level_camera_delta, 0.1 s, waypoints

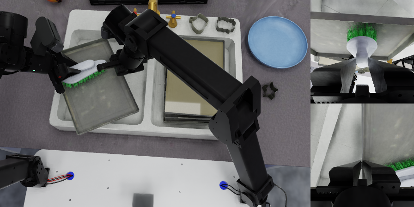R -90 696 324, -34 94 2, -87 -30 -39, 4. L -209 643 310, 58 78 23, -44 7 89, 23. Camera 816, 1 95 31, 100 -1 0

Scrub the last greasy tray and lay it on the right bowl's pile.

R497497498499500502496 L485497537503503505477
